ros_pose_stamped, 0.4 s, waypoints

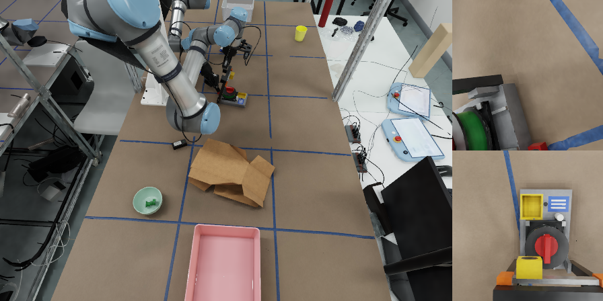R 338 -37 191, -21 3 -98, -18 -98 0, 1. L 293 1 26, 54 -35 -76, -64 41 -65, 0. Camera 413 -1115 1010, -4 57 -82, 100 6 0
right_pose: {position: {x: 0.3382, y: -0.0366, z: 0.1913}, orientation: {x: -0.990, y: 0.092, z: 0.105, w: 0.008}}
right_gripper: {position: 0.0007}
left_pose: {position: {x: 0.2931, y: 0.0010, z: 0.0261}, orientation: {x: -0.449, y: 0.825, z: -0.302, w: 0.165}}
left_gripper: {position: 0.0000}

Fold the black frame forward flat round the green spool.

right_pose: {position: {x: 0.4091, y: -0.0493, z: 0.1554}, orientation: {x: -0.990, y: 0.092, z: 0.104, w: 0.009}}
right_gripper: {position: 0.0005}
left_pose: {position: {x: 0.2931, y: 0.0012, z: 0.0262}, orientation: {x: -0.449, y: 0.825, z: -0.302, w: 0.165}}
